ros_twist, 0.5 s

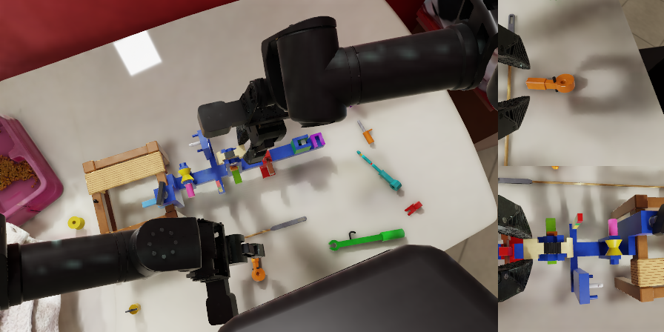R 385 -38 181, -1 26 -97, 100 -3 -2, 26. L 174 29 62, -14 -30 -94, 15 94 -32, 36. Camera 168 29 942, 23 -8 -97, -33 -94 0

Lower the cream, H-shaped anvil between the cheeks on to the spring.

right_twist: {linear: {x: 0.000, y: -0.002, z: -0.023}, angular: {x: 0.00, y: 0.00, z: 0.00}}
right_gripper: {position: 0.000}
left_twist: {linear: {x: 0.000, y: 0.000, z: 0.000}, angular: {x: 0.00, y: 0.00, z: 0.00}}
left_gripper: {position: 0.037}
